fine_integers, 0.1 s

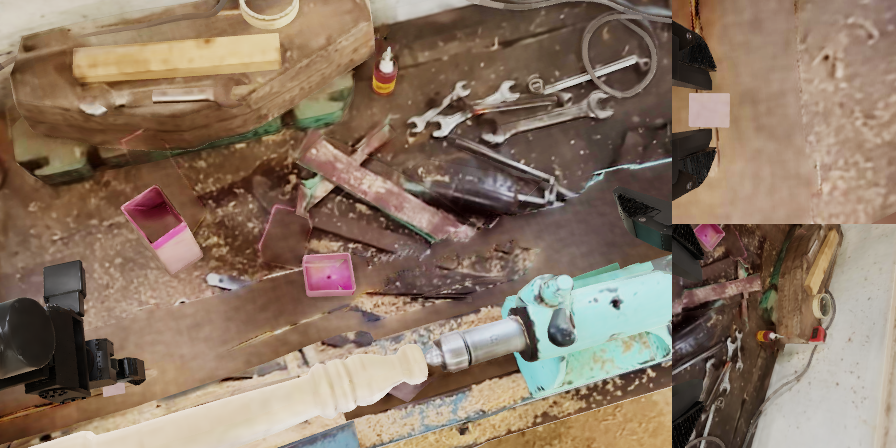R 374 -435 373, 75 33 -57, 40 -92 -2, 82. L 380 246 11, 0 0 -100, -9 -100 0, 36. Camera 144 -26 1121, 32 -9 -94, -28 -96 0
37394,-43465,37322,-25655,-5181,-13384,8240,38031,24631,1108,-31365,1383,36,3606

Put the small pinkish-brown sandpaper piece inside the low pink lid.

37394,-43465,37322,-25655,-5181,-13384,8240,37911,24654,533,-31362,1385,40,3420
